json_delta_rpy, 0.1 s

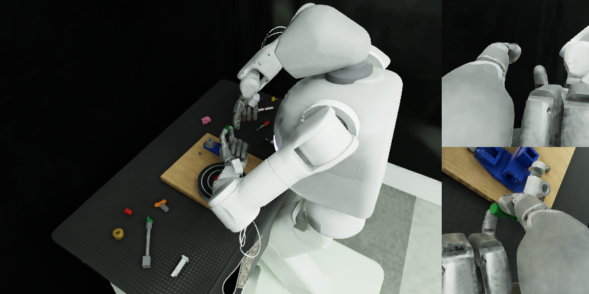R 407 -138 105, -12 78 -62, 14 63 76, 11, tips -39 -87 192, -36 -103 191, -21 -77 97, -3 -80 91, 17 -87 79. L 366 18 236, 40 -35 85, -14 -93 -33, 29, tips -44 82 195, -42 117 195, -20 80 101, 0 82 92, 19 85 84. Camera -75 837 1086, 35 -61 -71, -86 -51 1

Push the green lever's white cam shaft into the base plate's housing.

{"right": {"position": {"x": -6.8, "y": -4.5, "z": -11.3}, "rotation": {"roll": -2.8, "pitch": 1.6, "yaw": -3.1}, "grip": 0.00}, "left": {"grip": 0.32}}
